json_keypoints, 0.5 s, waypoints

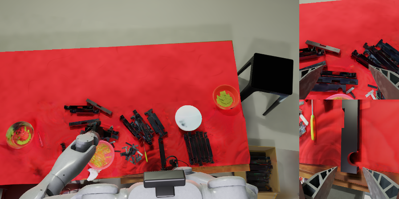R 137 -47 27, 22 32 -92, 6 -95 -31, 44. L 375 281 223, 58 -19 -79, -27 -96 4, 83. Camera 49 30 1524, 34 0 -94, -6 -100 -1
{"right": {"points": [109.8, -84.7, 137.3, 134.5, -16.4, 36.6, 138.6, -77.2, 16.7]}, "left": {"points": [305.2, 304.7, 317.7, 360.9, 232.1, 224.7, 388.6, 330.8, 220.8]}}

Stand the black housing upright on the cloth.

{"right": {"points": [112.6, -83.1, 139.4, 136.4, -13.5, 38.9, 141.0, -76.3, 18.4]}}
